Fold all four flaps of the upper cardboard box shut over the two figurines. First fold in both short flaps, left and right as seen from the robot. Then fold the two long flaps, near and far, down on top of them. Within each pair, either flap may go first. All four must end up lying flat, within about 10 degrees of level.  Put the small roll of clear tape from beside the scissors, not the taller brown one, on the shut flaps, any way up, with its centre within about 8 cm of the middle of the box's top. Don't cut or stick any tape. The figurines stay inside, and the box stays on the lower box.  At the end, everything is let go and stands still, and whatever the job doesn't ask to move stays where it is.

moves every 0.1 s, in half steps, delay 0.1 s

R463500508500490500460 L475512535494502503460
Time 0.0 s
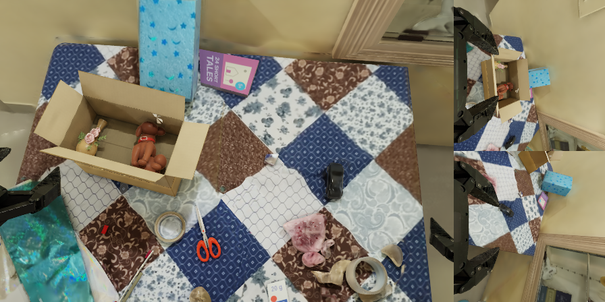C569 R611689292476560576596500530095e567645181 L418657309528560575594501465095e412644191

R425500516500482500460 L450526567488504505460
R396502523500474500460e516488478 L431534595484504506460
R384504524500472500460e528484475 L426540604482504506460
R375508519496468498460 L422548606483506508460
R366506524498466500460 L426554604483506508460
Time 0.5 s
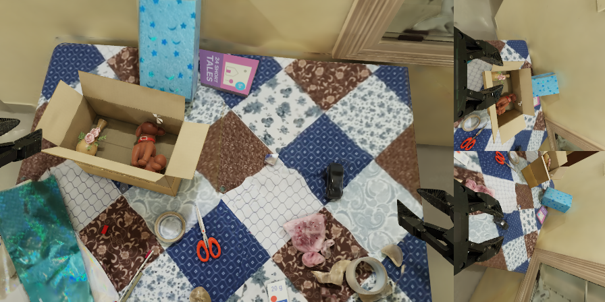C569 R589690297463560571588499547043e570643178 L403667328527570566592501461042e398640212

R362504528500466500464 L433568597483504508464
R360502530500466500479e532496523 L441574592482506506479
R359500532500466500493e537496532 L461574568488504503492
R364504528500464498500 L475564551
R362504532500466498500 L492540525
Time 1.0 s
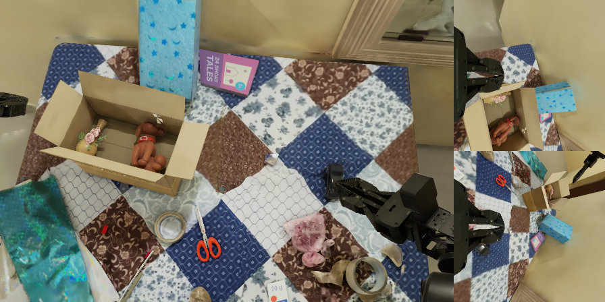C569 R554691304444561556571500571000e574643184 L389685350526579555590500457000e390631235

R362504532500466500500 L499512508
R361504534502466500500 L498496504
R365506534502466500500
R366506531500466500500e493502591
R373506533500468500500e489498596
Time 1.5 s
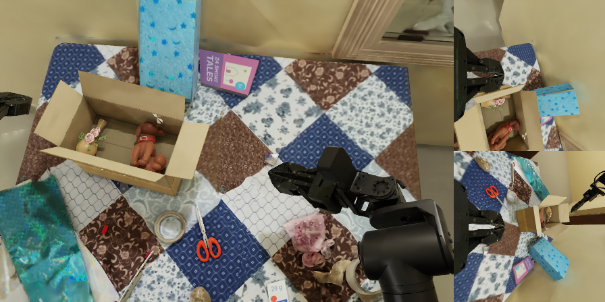C569 R519694311430562536546500589000e572646202 L389688352526579555590500457000e392631237

R391508531502478500500
R400508528502486500500
R416510521500492500500
R428506519e480496540
R459504512e496496522
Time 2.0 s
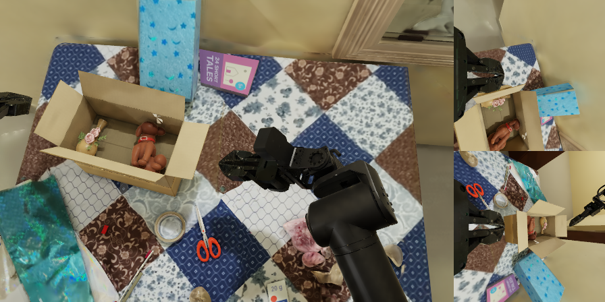C569 R494697317426562526533500594000e566646218 L389688352526579555590500457000e392631237

R488500503
hold
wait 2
R482522504 L502514500
R465540508 L502530500
R449542509 L513538493
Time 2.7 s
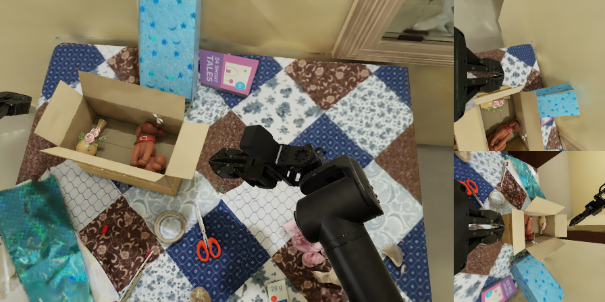C569 R489701319426562526533500594000e564646221 L388689352526579556590501457000e392631237

R445536514e483492534 L521536490
R455490511e503490530 L537510486
R475448507 L549488485
R469430515 L557484486
R457436514 L561492484
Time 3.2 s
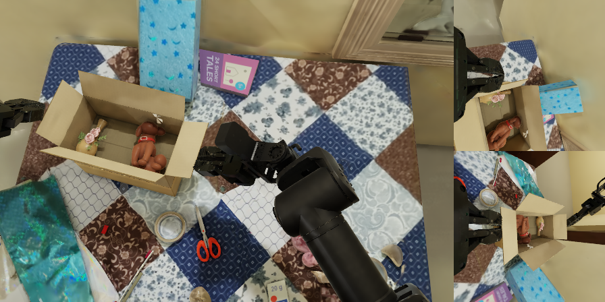C569 R479700321426563526533501594000e561644228 L396692350525580555591501458000e395635235

R441450516e489488535 L568502479
R433462517e486484542 L576506476
R434488519 L570520479
R430506521 L560530482
R439526514 L543540484
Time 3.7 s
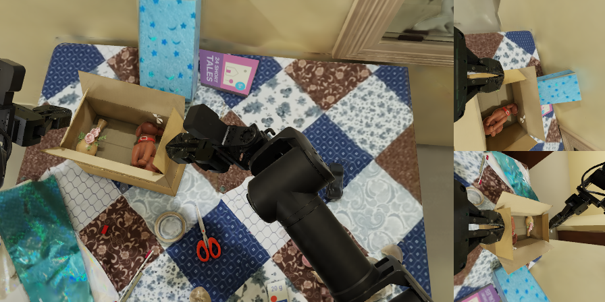C569 R465693325426562526533500594000e556642235 L411693346525579556591501458000e401640231

R451534511e481484532 L535542486
R470542505e495484529 L523542490
R489540507 L515540492
R496524502 L508526495
R494506499 L506512495
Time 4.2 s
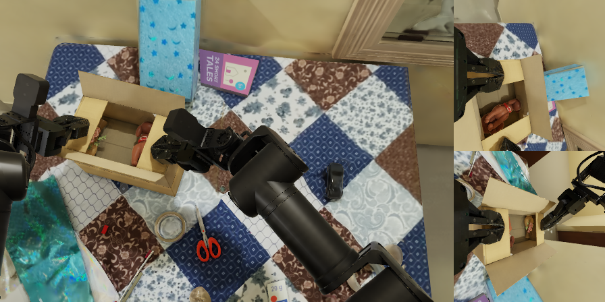C569 R457702327426562526533500594000e550639241 L417702344526579555590500457000e406643228

R496498500 L504504498
L504504498
L504504498
L504504498
L502502498
hold
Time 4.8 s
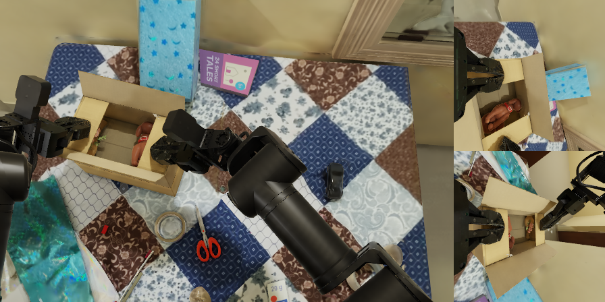C569 R456702327426562526533500594000e550639241 L417703344526579555590500457000e406643228

hold
L502502498
L502504498
L500504500
Re511496507
R498468496500504500500e524498504 L505468506498502502500
R503438494502506500500 L509434511496506502500
R492414477502508502500 L526408540498510504500
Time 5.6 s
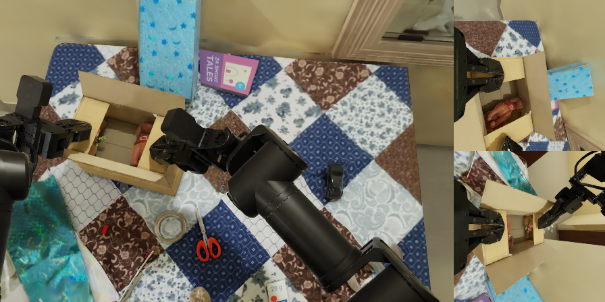C569 R456698327427562527535500594000e552639241 L418700343526581552590499456000e406642231

R490416459500512502500 L537408553496512504500
R481424432500512502500e521516466 L559420570498516504500
R477438412498512502500e514520458 L563436582496514504500
R474474396498510502500 L575460585494514505500
R471500388498510502500 L577472591496514504500
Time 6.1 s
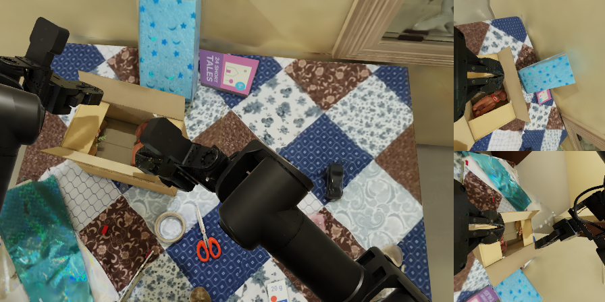C569 R454679314431562537546498589000e556642233 L431684357529585545585500447000e406632251

R476542400496508500500 L576496579496514504500
R478562422496508502500 L565512572496510504500
R492576457496504500500 L545534544
R498578478e520500494 L526546521
R510540517e521492528 L503538486
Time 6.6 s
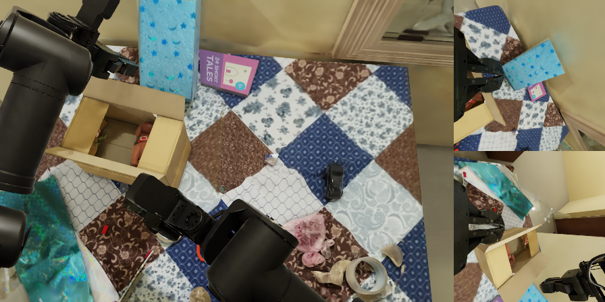C569 R449690298432561542552500585000e554648218 L447688373530587540580501439000e418623268

R518502540 L492518463
R515482551 L483496451
R515490545 L482482443
R515492553 L480490440
R516488563e512478555 L480502438
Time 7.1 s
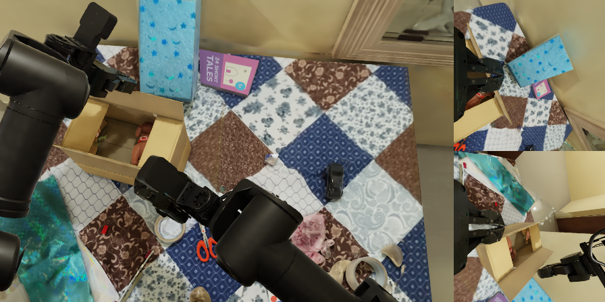C569 R452692307433562541552500586000e557645226 L445689362530587540580500440000e414629260

R519498568e512476557 L479518432
R523512568 L481524432
R519534552 L482538441
R515542545 L483548451
R511546527 L488548465
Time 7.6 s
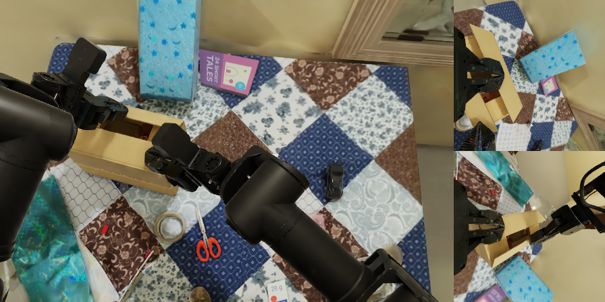C569 R457694323432561541552500586000e557641236 L441695347530587540580500439000e408636247

R505542514e502488520 L492542479
R500526502e506490518 L497522492
R504510502 L498508496
hold
hold
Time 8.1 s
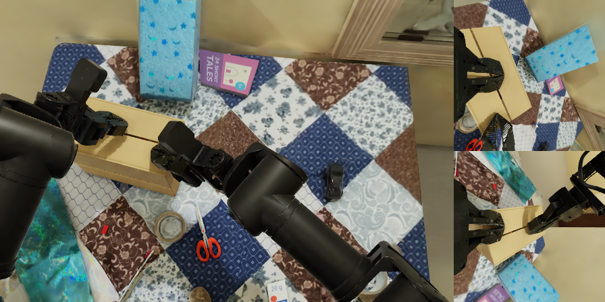C569 R458701326433561541552499586000e557640239 L439701343530587540580500440000e407639241

hold
R516472494 L507460489500502500534
R533444493 L514420475500502500534
R560432500 L532422440502508502527
R580436500 L551444404500512502511
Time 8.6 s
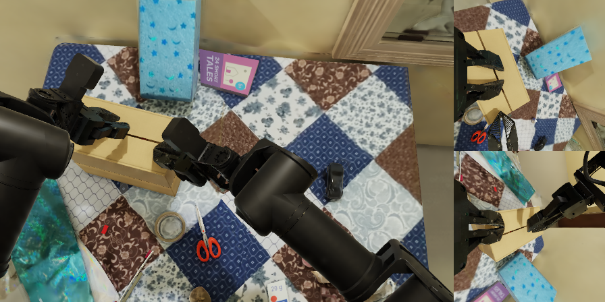C569 R461693324432562540551500586000e562639238 L441692339530587539579500439027e405638240

R597446500 L562490375496514502500
R602454500 L562512373498512502500
R605464502 L561538369496512502500
R603470502 L569552366494514501500
R593476501 L566568373492514501500
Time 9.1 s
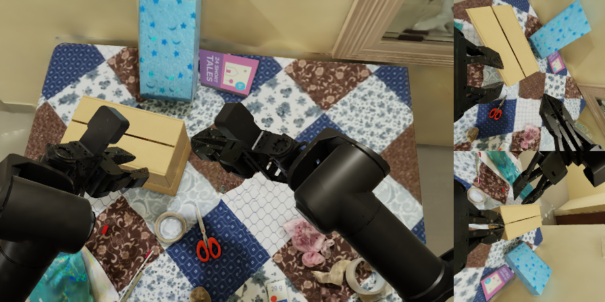C569 R484680324432561541551500586000e580635234 L455692310532588536573502431034e405643223

R583482502 L557578384494512501500
R568486501 L546598401494512501500
R559488502 L538616414494512501500
R532494501 L520626438494508503500e531502433
R512498501 L512628455492508503500e530504461
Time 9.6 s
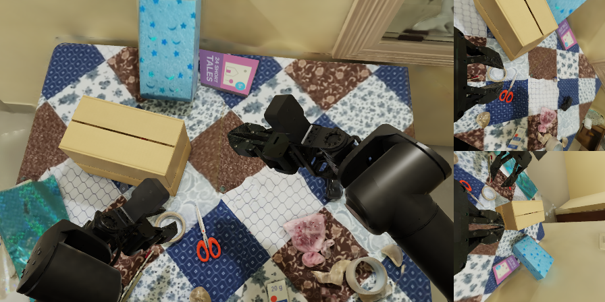C569 R502676325433562541552499586000e592630230 L468714288534589531564501423034e411646201

R500500496 L500608476494504503500
L495588488
L496548496
L498516496
L500498504
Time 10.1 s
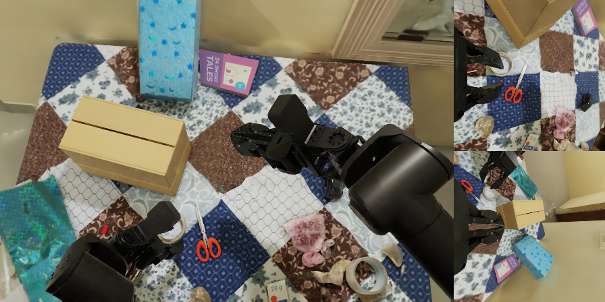C569 R503676325433562541552500586000e593629230 L468735283534590527562500422034e416647196

L500498504
hold
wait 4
L500524500
L500548500
L497560494
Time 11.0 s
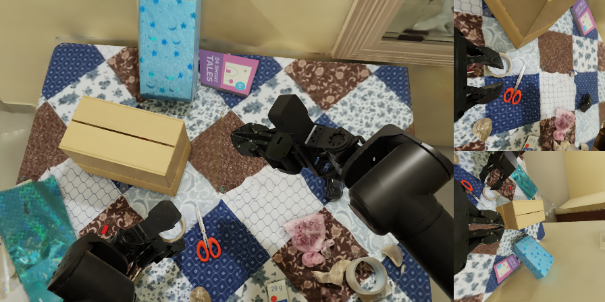C569 R503676325433562541552500586000e593629230 L469738284534590528562500422034e416647197

L498556496
L498546498
L496540498e492502519
L498522500e487500515
L494508499
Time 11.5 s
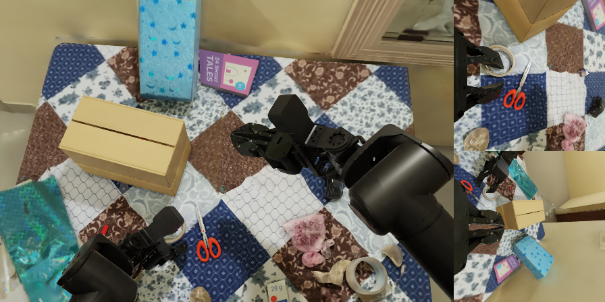C569 R503676325433562541552500586000e593629230 L468750283534590527563500422034e418648200

hold
hold
hold
L500502498500500500466
L500500498500500500466
L500500498500500500476
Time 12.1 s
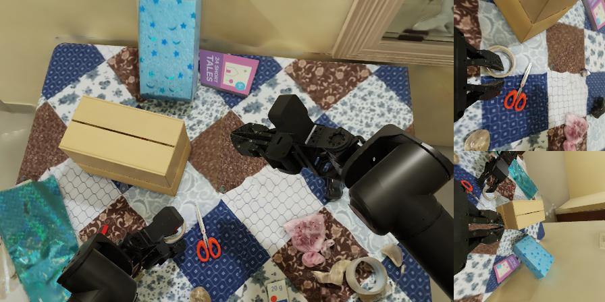C569 R503676325433562541552500586000e593629230 L469750283534590527562500422017e417648200

L500500498500500500492
L500500498500500500492
L500500498500500500492
L500464500
L500428500
L503392508
L501376506
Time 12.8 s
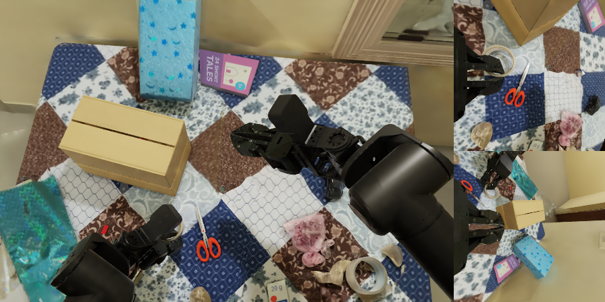C569 R503676325433562541552500586000e593629230 L468741283534590527563499422009e414647199

L503366512
L503364512
L500362522
L497362530
L489366547
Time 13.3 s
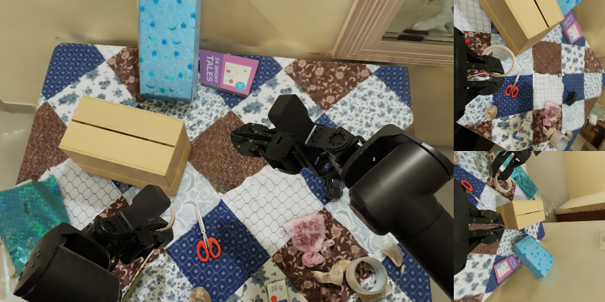C569 R503676325433562541552500586000e593629230 L466708284534591525563498422009e407645204

L482370560
L474398579
L463408596e509494606
L445436630e506490598
L436474639506496501492
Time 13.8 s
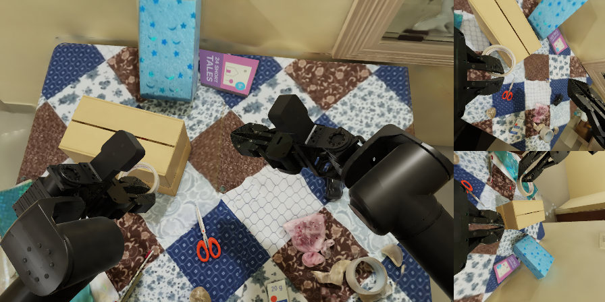C569 R503676325433562541552500586000e593629230 L459684300535590525561498421009e408645222

L441512614
L446530606
L458546581
L466552566
L480552540
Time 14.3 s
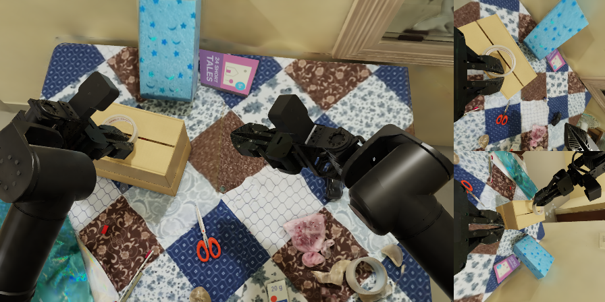C569 R503676325433562541552500586000e593629230 L447690326534590527562500422009e412644233

L486546525e505500508
L495540513e500500502
L495532507
L498516504
L502506500
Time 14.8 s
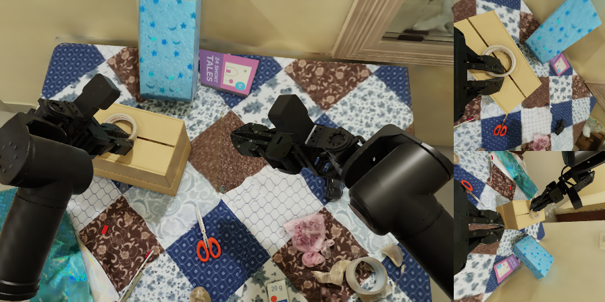C569 R503676325433562541552500586000e593629230 L444700331534590528563500422009e414644234

hold
hold
L502498502500500500526
L502498502500500500526
L500500502500500500521
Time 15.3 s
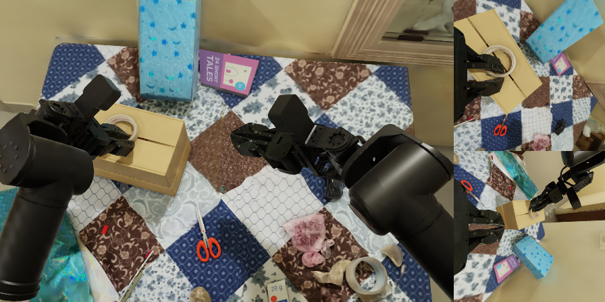C569 R503676325433562541552500586000e593629230 L444701331534590527563500422018e415645234

L500500500500500500509
hold
hold
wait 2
L498476498
L498452498
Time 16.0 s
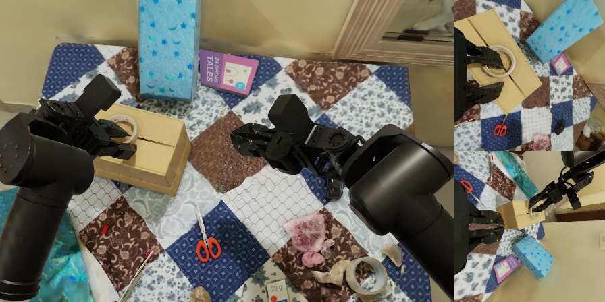C569 R503676325433562541552500586000e593629230 L444700331534590527563499422034e414644235

L488432497
L483426492
L472428483
L468432477
L461444474
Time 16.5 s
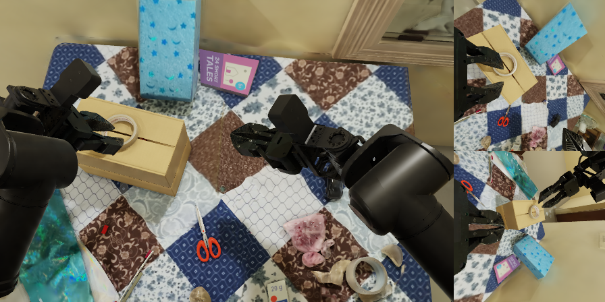C569 R503676325433562541552500586000e593629230 L440683328535590527563499422034e407641236

L459454472e440470488
L474478482e457478492
L487494495
L500502496
hold
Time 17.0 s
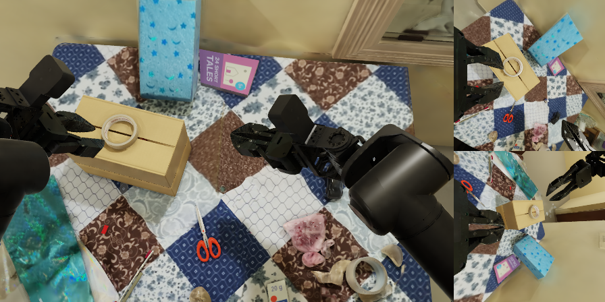C569 R503676325433562541552500586000e593629230 L435675324534590528563500422034e398636234

hold
hold
hold
hold
hold
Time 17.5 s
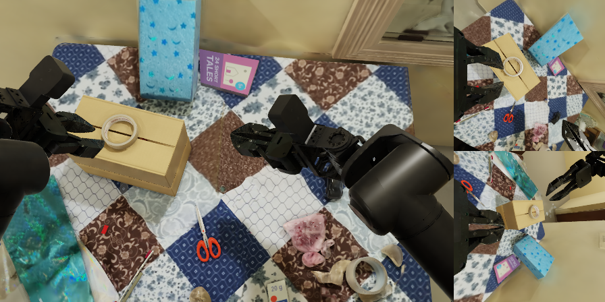C569 R503676325433562541552500586000e593629230 L434676324534590527563500422034e397636234

hold
hold
hold
hold
hold
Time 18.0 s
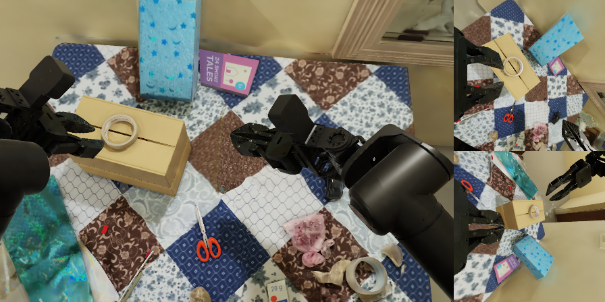C569 R503676325433562541552500586000e593629230 L434676324534590527563500422034e397636234

done
